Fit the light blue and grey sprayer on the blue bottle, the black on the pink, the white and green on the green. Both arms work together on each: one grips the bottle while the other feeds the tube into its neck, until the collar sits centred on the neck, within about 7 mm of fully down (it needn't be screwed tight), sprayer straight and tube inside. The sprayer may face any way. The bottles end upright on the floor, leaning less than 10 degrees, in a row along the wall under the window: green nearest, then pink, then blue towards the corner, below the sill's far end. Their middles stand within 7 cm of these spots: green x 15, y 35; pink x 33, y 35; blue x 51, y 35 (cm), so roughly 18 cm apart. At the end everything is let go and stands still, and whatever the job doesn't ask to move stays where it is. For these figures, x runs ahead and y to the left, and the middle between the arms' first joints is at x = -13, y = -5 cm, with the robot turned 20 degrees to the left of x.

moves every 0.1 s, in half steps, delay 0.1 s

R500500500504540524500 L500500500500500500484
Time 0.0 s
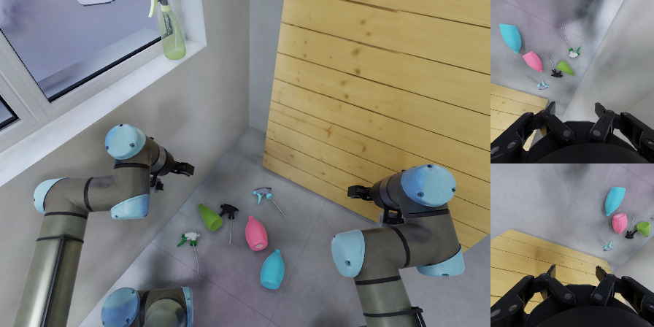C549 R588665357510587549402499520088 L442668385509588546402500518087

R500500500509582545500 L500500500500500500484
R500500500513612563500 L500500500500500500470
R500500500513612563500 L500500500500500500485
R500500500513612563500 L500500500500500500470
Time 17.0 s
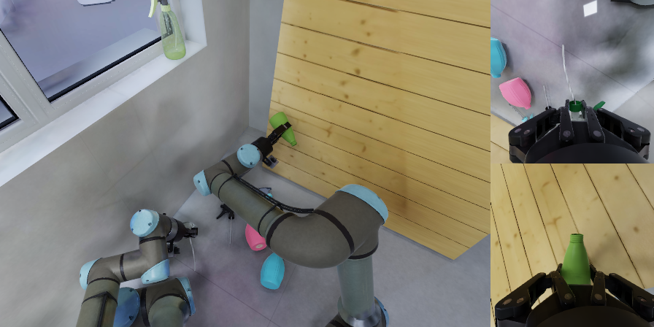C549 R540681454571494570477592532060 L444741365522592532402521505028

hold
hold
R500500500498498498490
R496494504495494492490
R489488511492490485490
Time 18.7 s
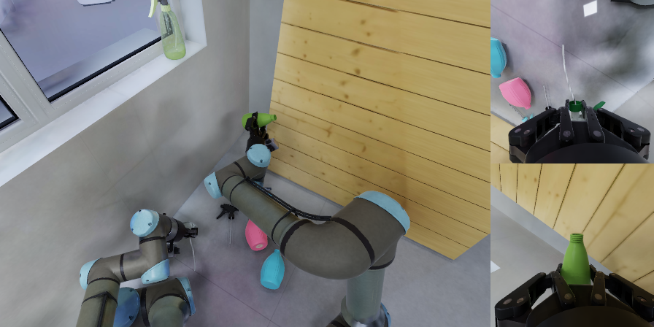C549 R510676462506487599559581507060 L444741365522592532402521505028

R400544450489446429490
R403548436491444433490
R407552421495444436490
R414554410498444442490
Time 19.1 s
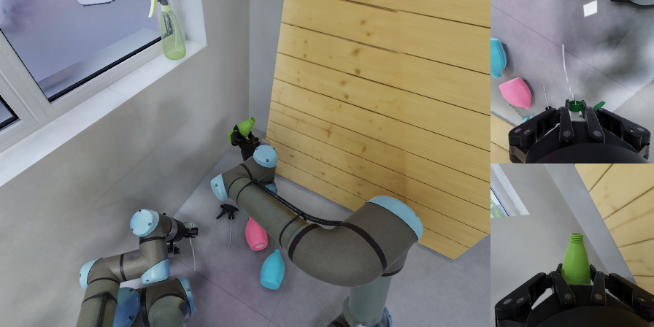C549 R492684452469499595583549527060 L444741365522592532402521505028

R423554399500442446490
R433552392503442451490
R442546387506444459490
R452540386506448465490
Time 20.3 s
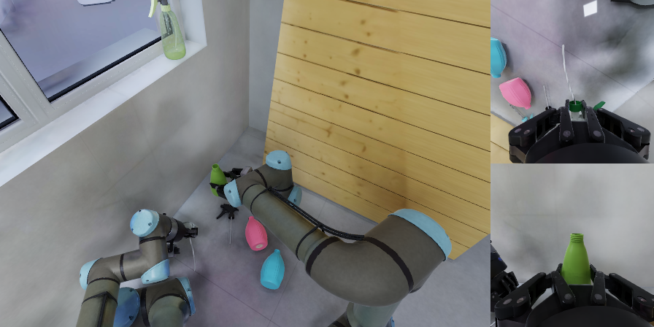C549 R469701403415527545547501588060 L444741365522592532402521505028

R498502496
hold
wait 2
L502480516506500497490
L506426558521500490490
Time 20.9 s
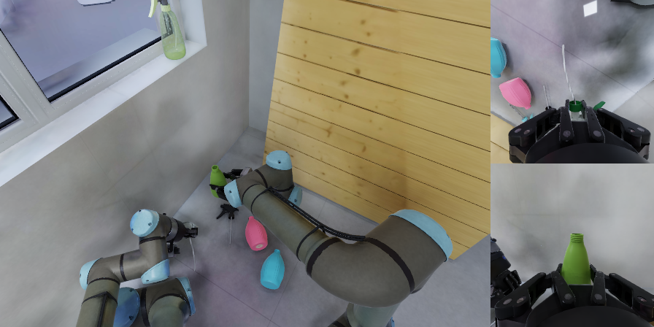C549 R469701402414527544545501589060 L444741365522592532402521505028

L507346610542502482490
L505268644560506478490
L497216647572510480490
L497306591549508489490
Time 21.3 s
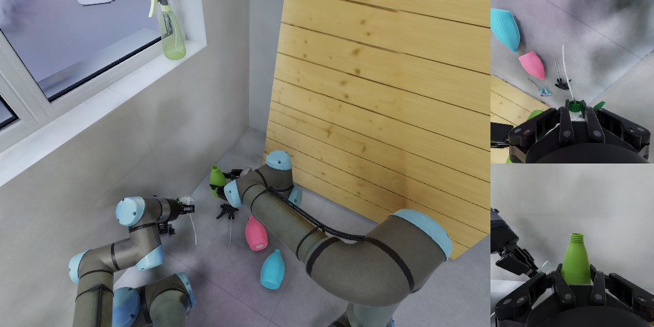C549 R469701402414528543545501589060 L445711384532577555405529514028

L493304569548508493490
L495298553550510497490
L492254555560512500490
L497342526538510502490
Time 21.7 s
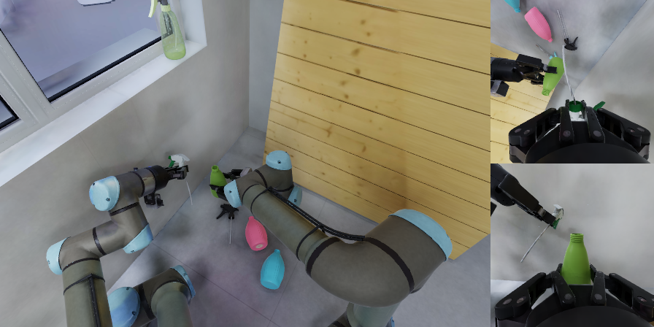C549 R469701402414528543545501589060 L444672398539553575408526529028

L499426510516504502490
L500482502
hold
hold
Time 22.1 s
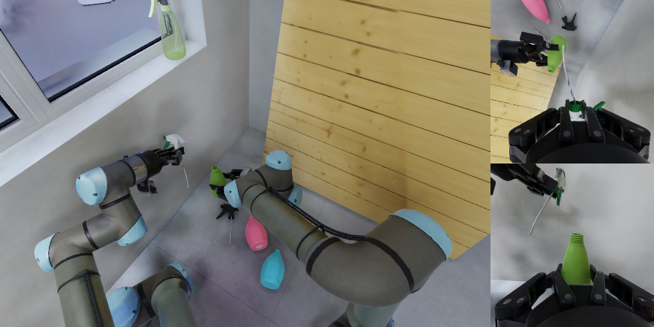C549 R469701402414528543545501589060 L444657401541544580409521535028

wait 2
L502498502502502500490
L505494506504502500490
L509486511510504501490
L518482516514504503490
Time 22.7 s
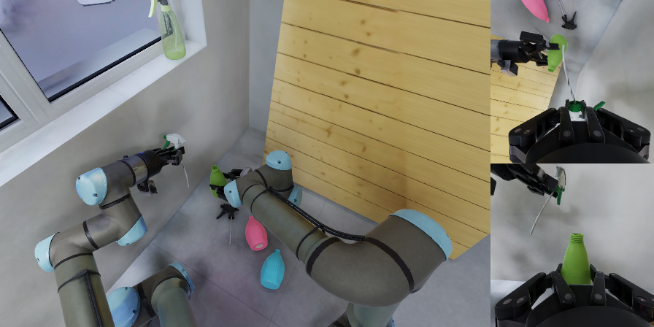C549 R469701402414528543545501589060 L444657401541543580409520536028

L526476519519508504490
L534472519520508502490
L540468516522510502490
L547468511524510500490
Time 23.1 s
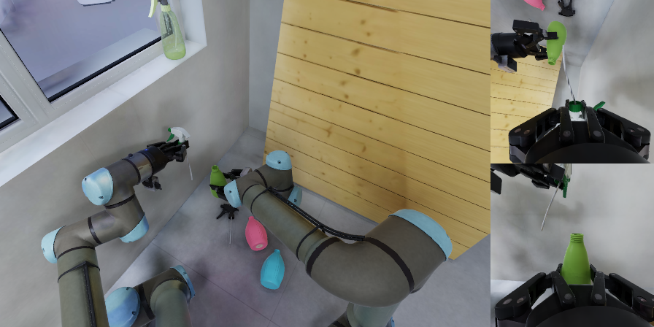C549 R469701402414528543545501589060 L449652404544534583410514542028

L551468507526512499490
L554470500526512499490
L556472494526514499490
L555476488524512498490
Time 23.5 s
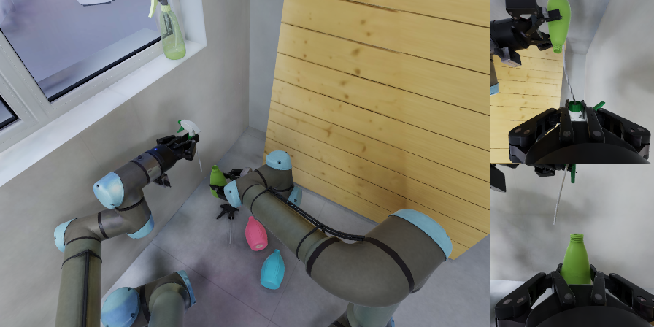C549 R469701402414528543545501589060 L458646405550520584414506550028

L549480485522512496490
L543484484518510496490
L533488487514508497490
L521492490508506497490
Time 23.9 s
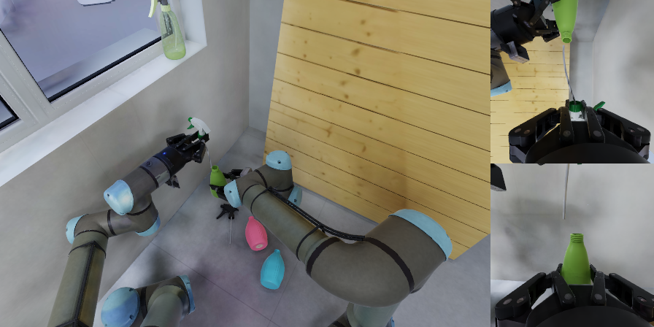C549 R469701402414528543545501589060 L467642403556508582418501557028

L510498495
hold
hold
hold
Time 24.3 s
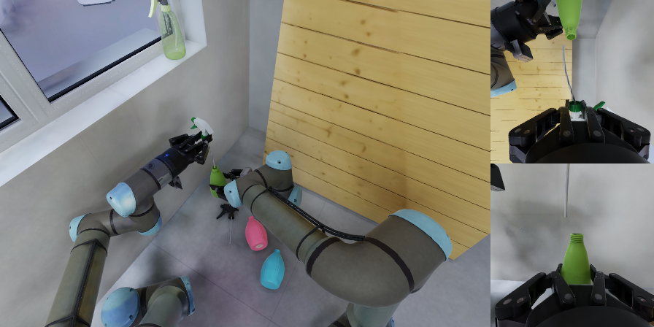C549 R469701402414528543545501589060 L469642402558505581419500558028

hold
R500496500 L499504512
R500492500 L496508523498500502490
R500490500 L495510533
R500486500 L495508531
R500478500 L498516518
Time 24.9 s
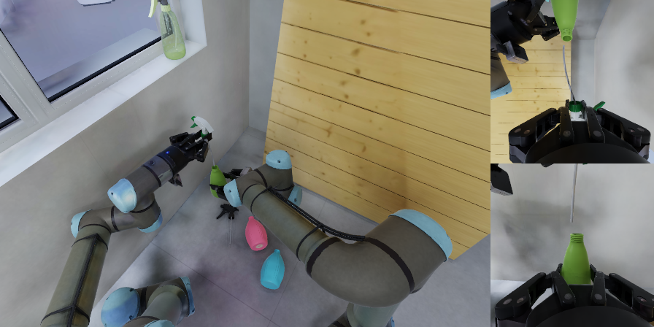C549 R469701401414528543545501589060 L468643405558507581419500558028

R500470500 L499522506
R498470500 L502524498
R500474500 L502522500
R500476500 L502522498
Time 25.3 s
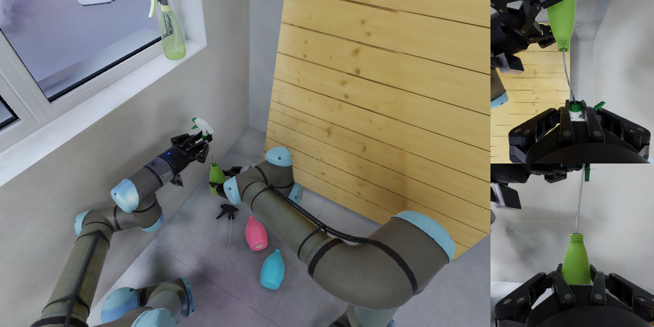C549 R469697401414528543545501589060 L468647407558506581419500558028

R500474500 L502522498
R500478500 L502518498
R500480500 L504514498
R500482500 L504514498
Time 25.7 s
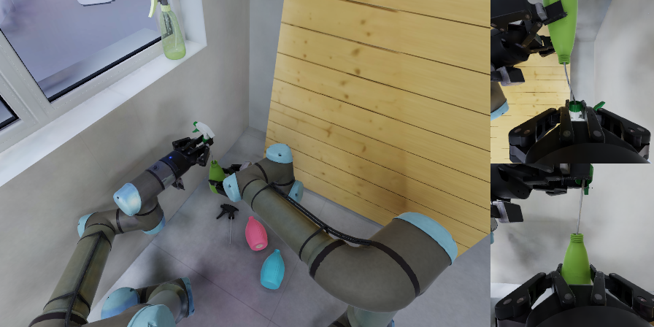C549 R468694401414528543545501589060 L468651407558506581419500558028

R500480502 L506514495
R500482502 L504514498
R500484500 L504512496
R502486500 L502512498
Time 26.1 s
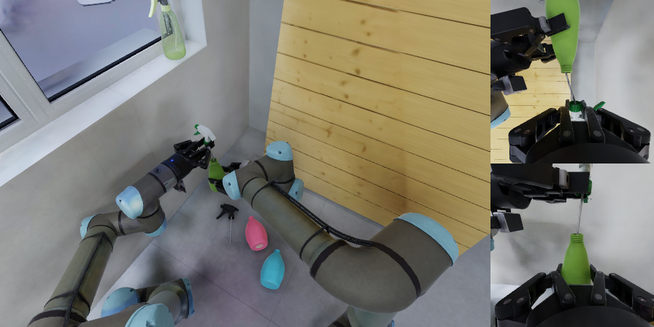C549 R468691402414528543545501589060 L469653406558506581419500558028

R502486500 L504510498
R500486500 L504508498
R500488500 L504506496
R500490500 L504506496
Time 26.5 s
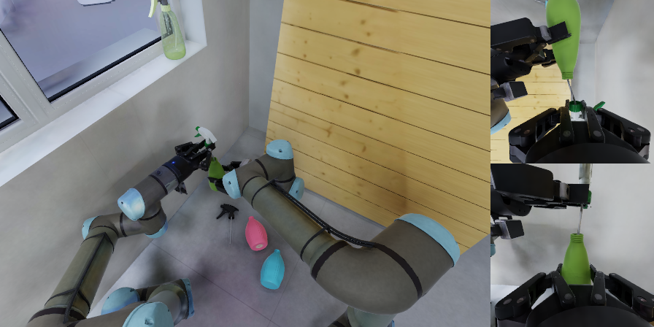C549 R468690401414528543545501589060 L469655406558506581419500558028

R500490500 L504504496
R502490500 L504504498
R500490500 L504504498
R500490500 L504504498
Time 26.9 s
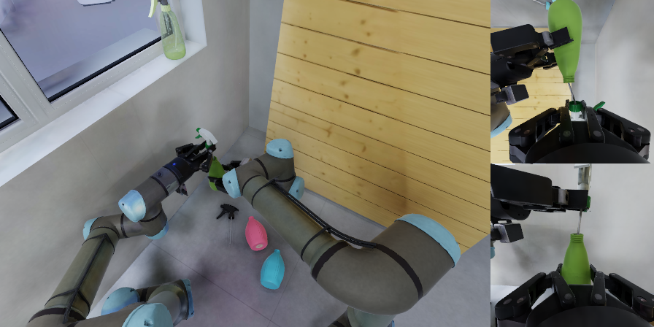C549 R468689401414528543545501589060 L470656405558506581419500558028

R500490502 L502504498
R502490500 L502504498
R502492500 L502504498
R502492500 L504506498
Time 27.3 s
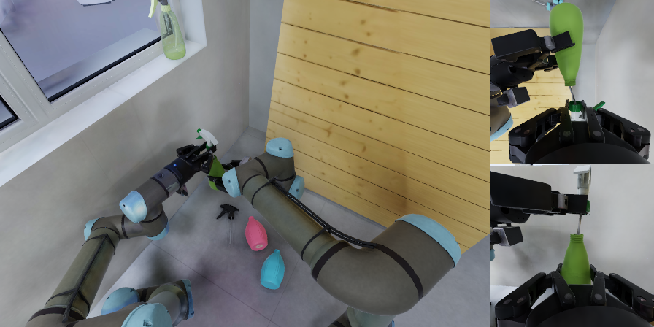C549 R468688401414528543545501589060 L470656405558506581419500558028

R500492502 L504506498
R500490502 L504504498
R502492500 L502504498
R502494500 L502504498
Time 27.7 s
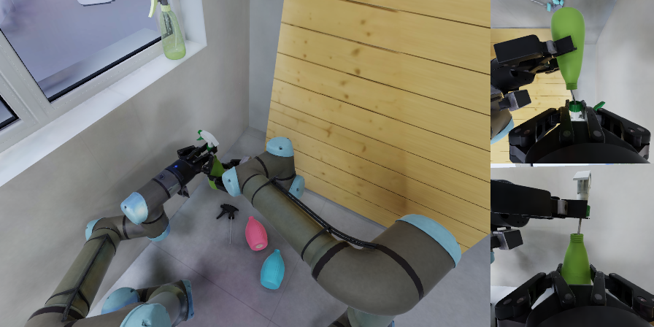C549 R468687401414528543545501589060 L471657404558506581419500558028

R502494500
R502496500
R502496500
R500496500
hold
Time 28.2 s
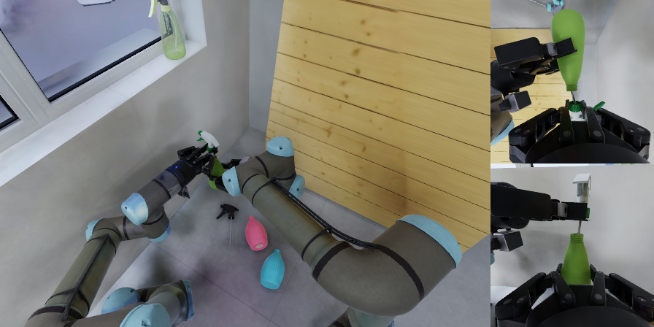C549 R468687401414528543545501589060 L471658404558506581419500558028

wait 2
L502506498498500500490
L501512494498500496490
L501516494
L501514494497500494490
L502512496
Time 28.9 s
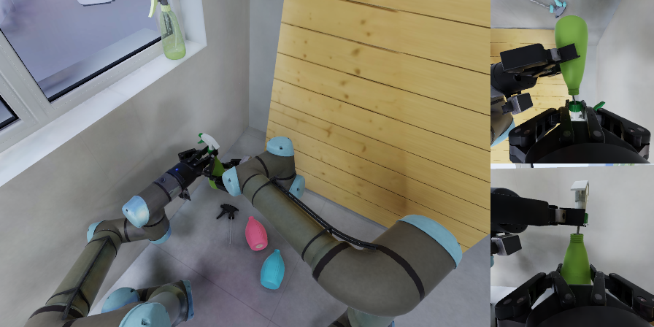C549 R468686401414528543545501589060 L472660403558506581419502558028

L502512496498500496490
L502510496498500496490
L502510498
L502508496500500496490
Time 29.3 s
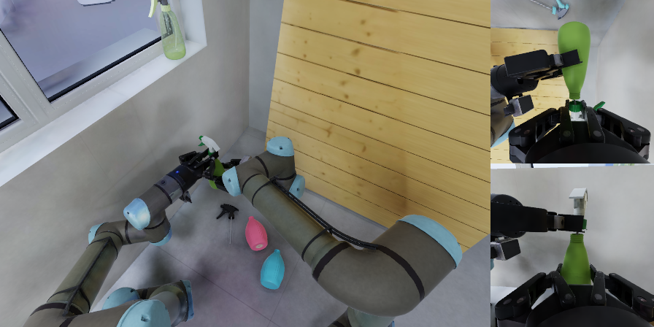C549 R468686401414528543545501589060 L472662402558506581419505558028

L502508498
L500508498
L500506500
L500506500
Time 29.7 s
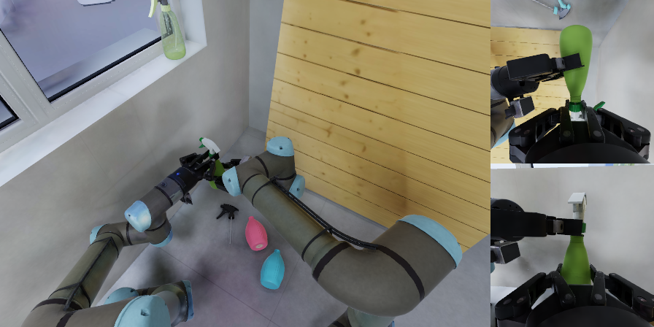C549 R468686401414528543545501589060 L472663402558505581419506558028

hold
L500504500
L500504500
L500506500
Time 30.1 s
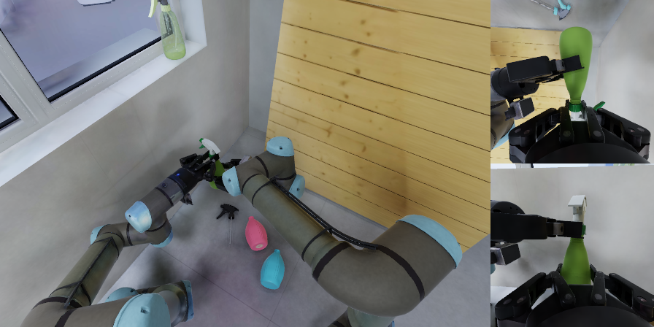C549 R468686401414528543545501589060 L472664402558505581419506558028

L500506500
L500506500
L502506500
L502506500
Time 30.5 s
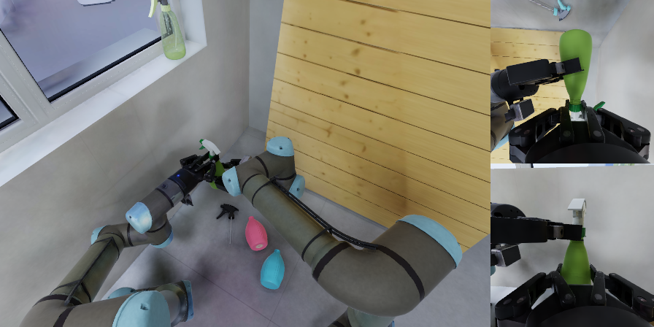C549 R468686401414528544545501589060 L472665402558505581419506558028

L502506500
L500504500
hold
hold
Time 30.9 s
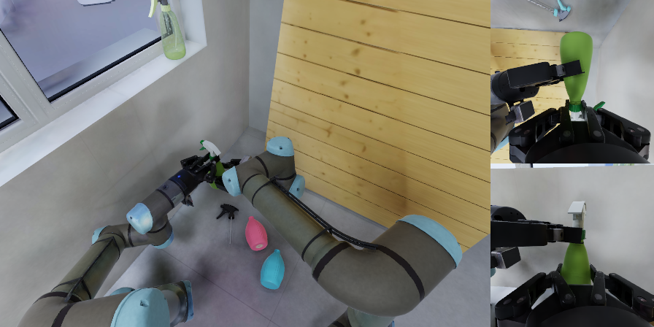C549 R468686401414528544546501589060 L472666402558505581419506558028

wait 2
L500504500
L500506500
L500508500
L500508500
L498506500498500500514
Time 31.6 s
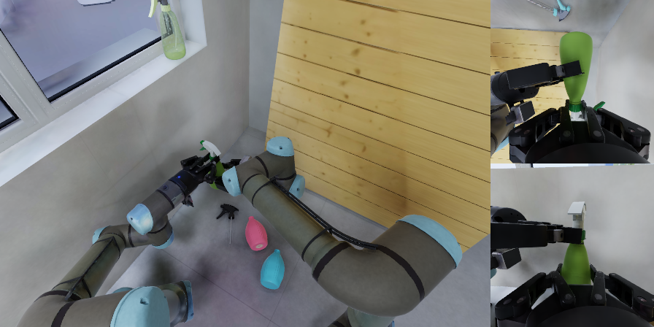C549 R468686401414528543545501589060 L472666402558505581419506558028

L498506498498500500513
L498504500498500500513
L500502500500500500507
L493498493
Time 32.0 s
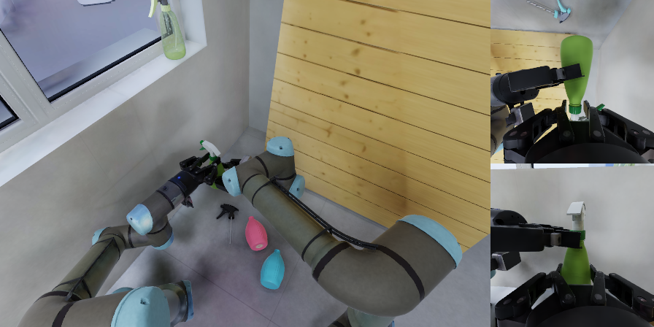C549 R468686401414527543545500589060 L472667402558506581419506558041

L488496485
L484496480
L486496481
L488498483
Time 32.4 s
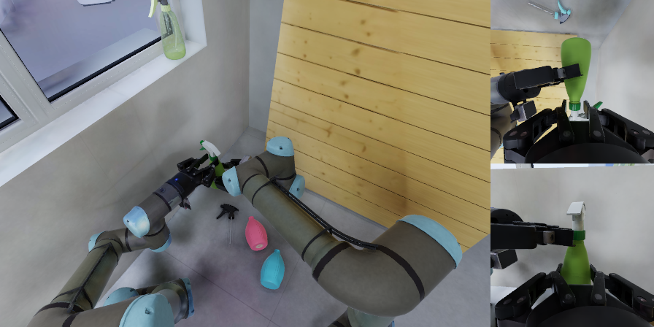C549 R468686401414527543545501589060 L470667399558506581419506558041

L488498483
L493498489
L491490487
L490484485
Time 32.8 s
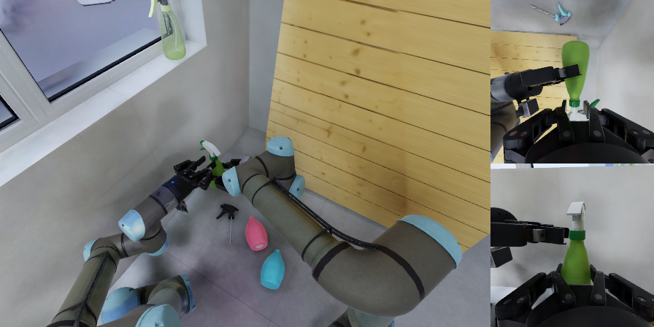C549 R468686401414528543545501589060 L469666397558506581419506558041

L484478480
L484478480
L488482483
L495490490
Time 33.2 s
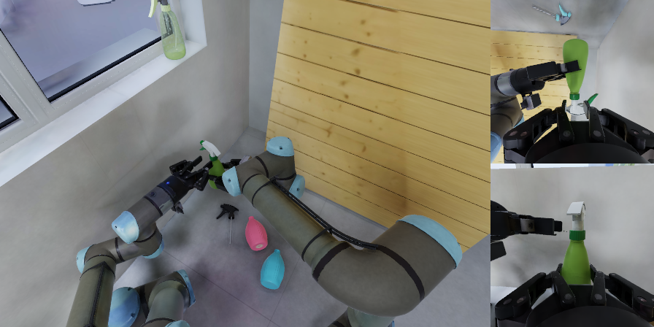C549 R468686401414528543545501589060 L466662393558506581419506558041

hold
hold
hold
L502486504
L515448509496504498500
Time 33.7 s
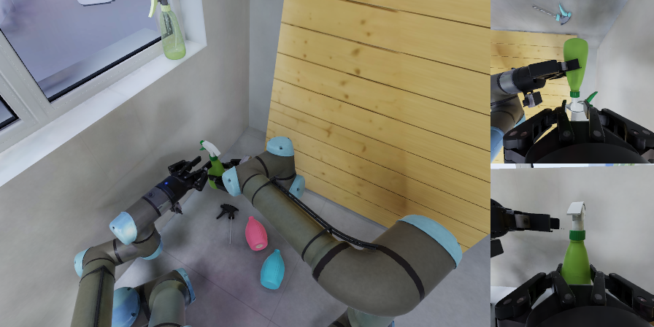C549 R468686401414528543545501589060 L466662392558506581419506558041

L533396513494508497500
L551356509491512495500
L560344498492514497500
L559358486492512497500
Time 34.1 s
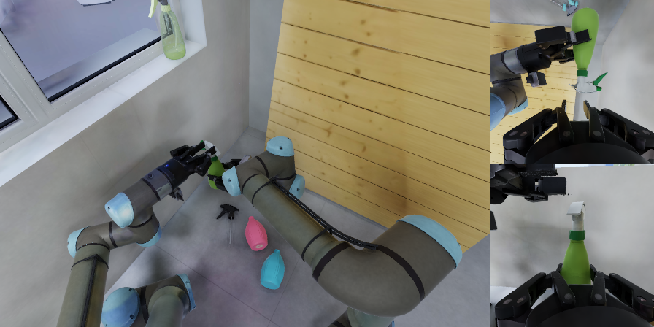C549 R468686401414528543545501589060 L472643394563508578422510562041

L543402484494508499500
L521452488
L506488497
hold
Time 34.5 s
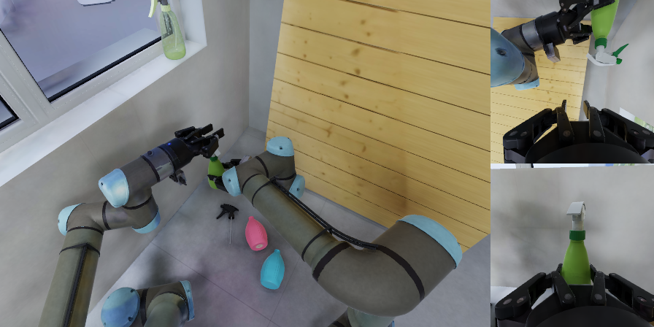C549 R468686401414528543545501589060 L479627392566510574425513565041

hold
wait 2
R492510503
R471540511
R440584518502502502490
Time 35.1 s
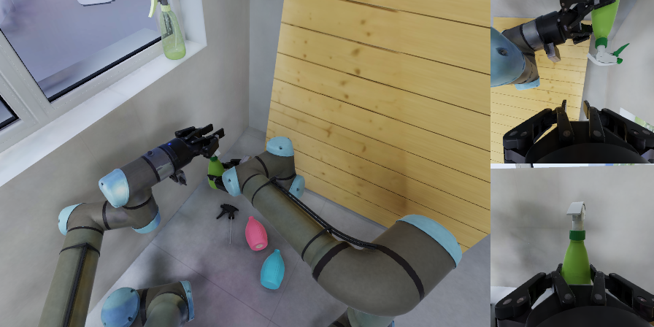C549 R468687402414527544545500589060 L479627392566510574425513565041

R411626517
R394656509502506502490
R387672498500506502490
R389678481500506504490
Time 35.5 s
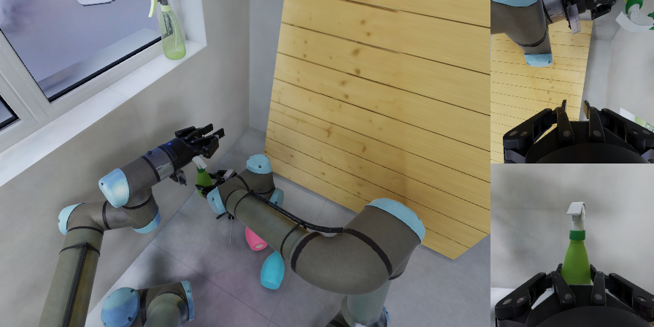C549 R452709405415526546547500588060 L479627392566510574425513565041

R398670466501504506490
R415656456503504506490
R433632453501504506490
R453602459500504504490
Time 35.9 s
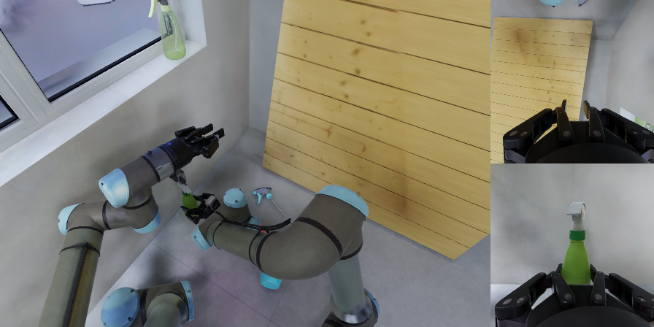C549 R434739399416522549550501586060 L479627392566510574425513565041

R473564471
R491530487
R498508496
R502502498
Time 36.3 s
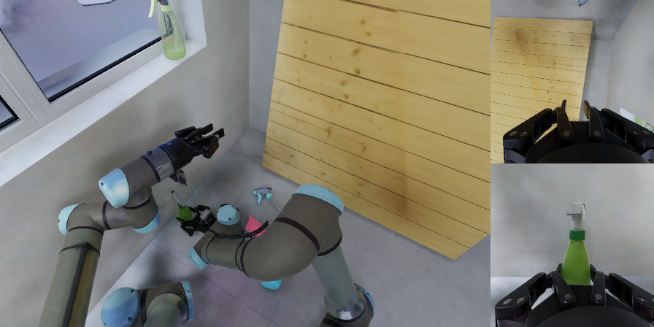C549 R429749394416521550552501586060 L479627392566510574425513565041

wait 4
R500512500
R500524500
R500524500
R500516500
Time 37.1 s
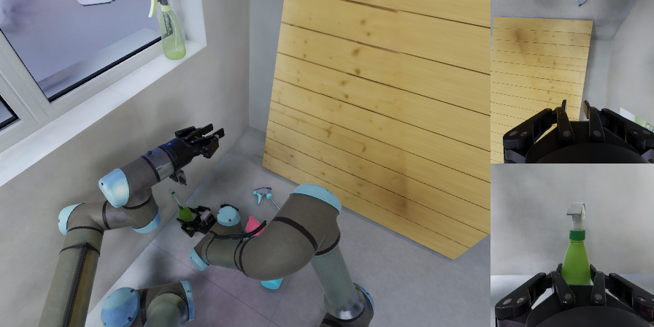C549 R429752394416521550551501586060 L479627392566510574425513565041

R500508500
R500510500
R500508500
R502506498500500500528
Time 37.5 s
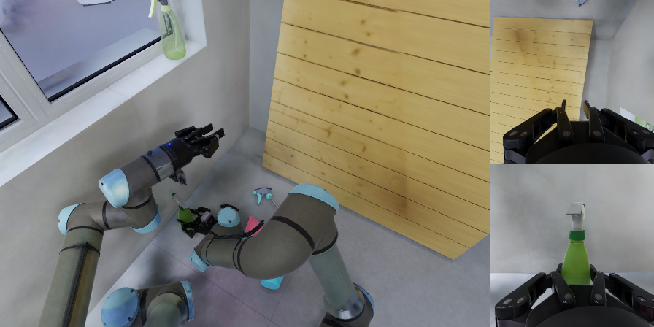C549 R429753394416521550551501586060 L479627392566510574425513565041

R502504498500500500528
R502502498500500500528
R500500500500500500523
R511498493500500500510
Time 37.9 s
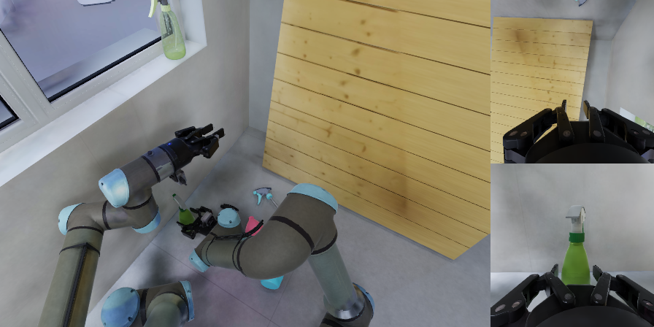C549 R430754394416521550551501586082 L479627392566510574425513565041

R521496488
R528492483
R529492485
R525492487
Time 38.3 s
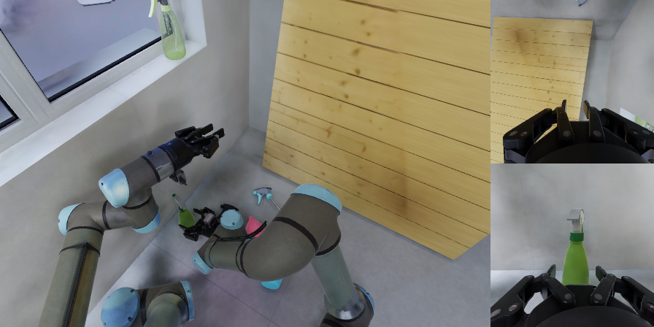C549 R433753392416521550551501586087 L479627392566510574425513565041

R525492487
R525492487
R529492485
R529492485
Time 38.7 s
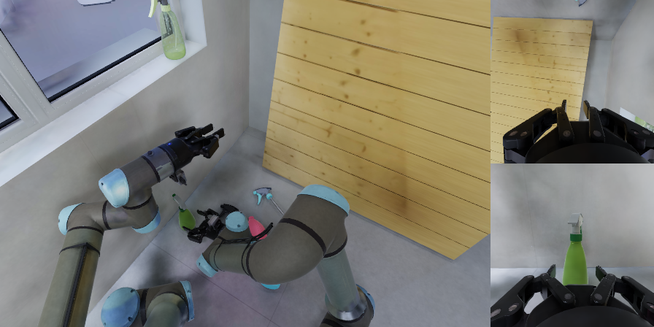C549 R437752389416521550551502586087 L479627392566510574425513565041

R527492485
R519490488
R511488489
R507488489
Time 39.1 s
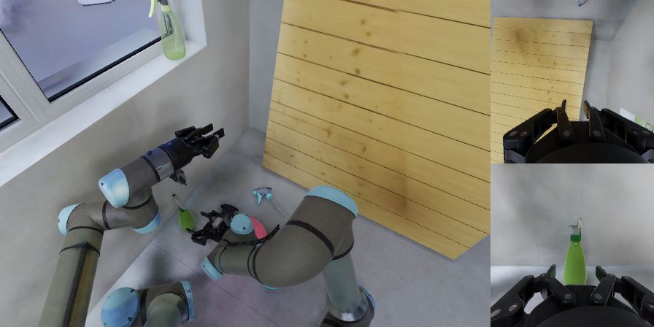C549 R441751386416521550551501586087 L479627392566510574425513565041

R505490485
R505490487
R505488485
R507490487487504489500
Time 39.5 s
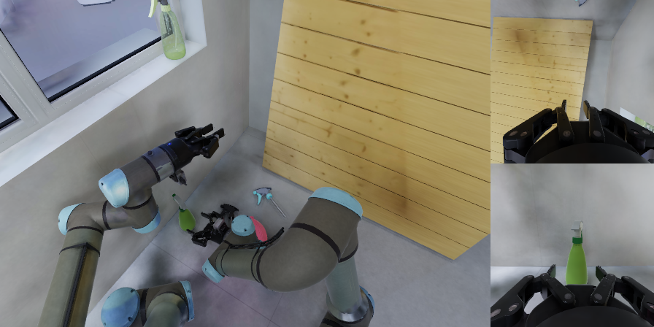C549 R442749384416521550551501586087 L479627392566510574425513565041

R507492485474510481500
R505488487465514473500
R505490487467514473500
R505488487467512473500
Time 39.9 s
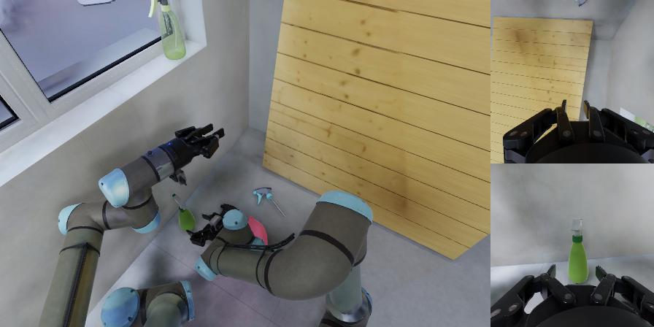C549 R444748382423539550557508582087 L479627392566510574425513565041

R505490487467512473500
R505488487465514473500 L498500500484498498500
R505490487465516473500 L498502500467494495500
R507492487465516473500 L500500498455492495500
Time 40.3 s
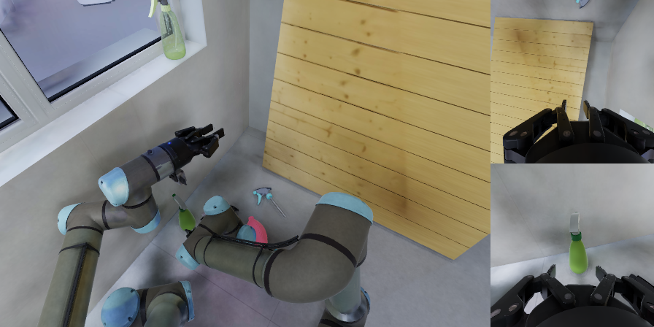C549 R445746379435561545565514574087 L479627392566513574425517563041

R507494485467516475500 L500502498457490496500
R503496492478510484500 L500500498472494499500
R503496492480510486500 L500500498474494501500
R503496492480510484500 L500502498474496501500
